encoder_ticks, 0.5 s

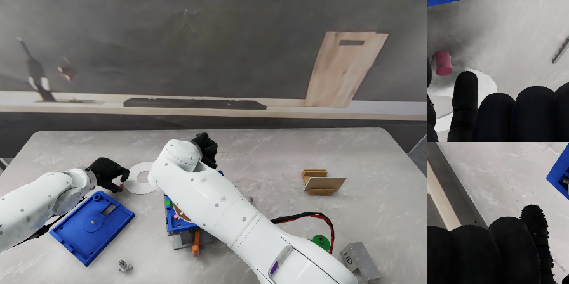R joints -51 -100 41 -66 -117 0 71, 542 -5 161, -4 -33 -94, -99 12 0, 30, tips 0 -129 185, 11 -163 190, 2 -129 114, 45 -151 89, 21 -128 75. L joints 47 -44 -22 -55 48 -9 5, 574 323 19, 0 -26 -97, 100 -1 0, 27, tips -25 142 205, -23 169 192, -16 130 115, -2 131 104, 11 127 97. Camera 86 -10 711, 72 0 -70, 1 -100 1
1472,911,2509,1293,711,2054,2857,30,0,-129,185,11,-163,190,2,-129,114,45,-151,89,21,-128,75,2585,1546,1792,1423,2594,1943,2110,27,-25,142,205,-23,169,192,-16,130,115,-2,131,104,11,127,97

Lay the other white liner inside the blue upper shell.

1472,911,2509,1293,711,2054,2857,33,0,-129,185,11,-162,189,2,-129,114,45,-151,89,21,-128,75,2588,1541,1794,1415,2594,1954,2102,0,-15,153,199,-16,159,187,-16,130,115,-2,131,104,11,127,97
